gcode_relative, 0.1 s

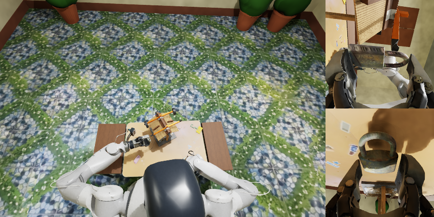R 272 -156 38, 22 13 -97, -59 81 -3, 54. L 382 111 204, 39 -92 -3, 14 3 99, 80. Camera 40 28 1324, 46 -1 -89, 3 -100 2

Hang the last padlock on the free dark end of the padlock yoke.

T1 G91 G1 X6.3 Y-11.5 Z4.3 A-3.4 B-1.6 C5.1 S35.4
T2 G91 G1 X0.0 Y0.0 Z0.0 A0.0 B0.0 C0.0 S58.1
